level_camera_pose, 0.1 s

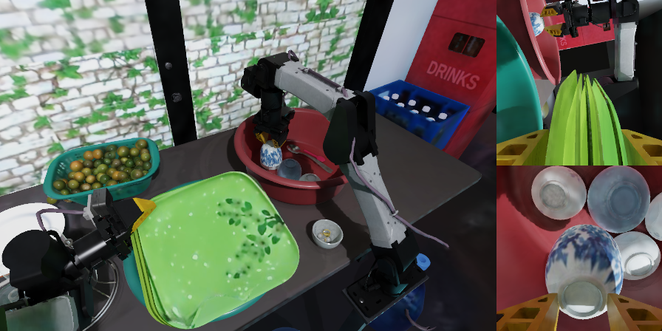R 69 489 651, 5 99 11, 83 2 -56, 32. L -187 413 319, 75 -6 66, 7 -99 -16, 47. Camera 651, 0 67 74, 100 0 0
R517622413505599511583502444032 L453603330575494566507401484047

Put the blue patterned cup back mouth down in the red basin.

R516628413505599510583501444000 L453603330575495566507401484002
